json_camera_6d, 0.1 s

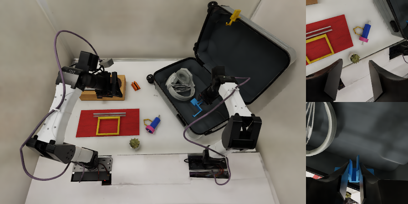R 271 -3 946, -5 25 97, 62 77 -16, 18. L -173 -36 771, 45 7 89, 89 -5 -44, 51. Camera 950, 2 -52 -86
{"right": {"position": [0.271, -0.003, 0.946], "rotation": [0.783, -0.592, 0.193, 0.620, 0.768, -0.161], "gripper": 0.018}, "left": {"position": [-0.173, -0.036, 0.771], "rotation": [-0.013, -0.996, 0.090, 0.894, -0.052, -0.445], "gripper": 0.051}}

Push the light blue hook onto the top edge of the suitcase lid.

{"right": {"position": [0.239, -0.062, 0.923], "rotation": [0.771, -0.624, 0.130, 0.621, 0.781, 0.063], "gripper": 0.001}, "left": {"position": [-0.143, -0.039, 0.784], "rotation": [-0.034, -0.986, 0.164, 0.899, -0.102, -0.426], "gripper": 0.052}}
